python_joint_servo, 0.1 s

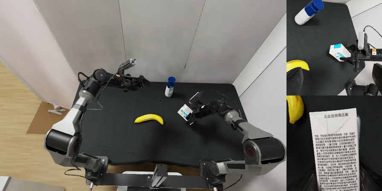R joints 9 81 -45 22 41 -49, 278 -207 127, 25 32 -91, 71 -71 -6, 41. L joints -16 83 -79 -48 61 7, 319 72 349, 29 -76 -59, -28 -65 70, 91. Camera -139 47 940, 56 2 -83, 3 -100 -1
right.servo_j([0.160, 1.413, -0.777, 0.379, 0.713, -0.859])
right.gripper.move(0.041)
left.servo_j([-0.278, 1.455, -1.387, -0.833, 1.064, 0.115])
left.gripper.move(0.091)

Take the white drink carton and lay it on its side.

right.servo_j([0.121, 1.459, -0.716, 0.255, 0.677, -0.774])
right.gripper.move(0.037)
left.gripper.move(0.092)
